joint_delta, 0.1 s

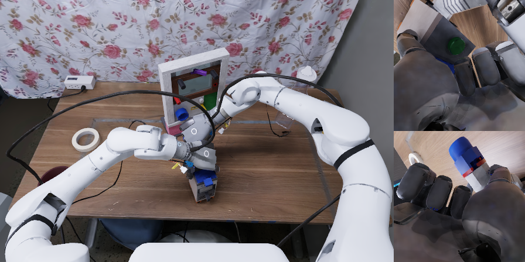R joints 33 -28 -98 -72 -84 54 -40, 511 25 165, 31 13 -94, 31 -95 -2, 37, tips -41 -144 234, -38 -193 236, -13 -144 135, 8 -147 132, 29 -154 129. L joints 20 45 44 -120 45 -42 -44, 404 -8 164, 31 11 -94, 33 -94 0, 73, tips -69 125 226, -71 213 225, -25 147 126, -5 153 128, 13 161 121. Camera -9 17 968, 59 -1 -81, 1 -100 2

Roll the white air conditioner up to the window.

R494503497505494494497463t500500500i500501500m500500500 L500500500500500500500456t500500500
